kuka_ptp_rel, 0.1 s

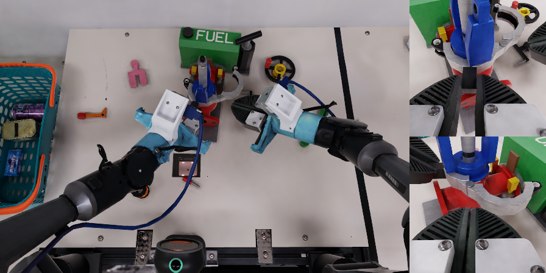R joints 2 99 -40 -80 -48 40, 357 -87 98, 45 77 -46, 87 -50 2, 0. L joints -45 93 -44 -63 -14 52, 346 21 102, 70 -38 -60, -47 -88 1, 16. Camera 106 -15 709, 28 1 -96, 0 -100 -1

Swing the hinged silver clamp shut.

R: PTP_REL {A1 0.10, A2 0.98, A3 -1.40, A4 -0.13, A5 0.13, A6 0.53}
L: GRIP(0.0)
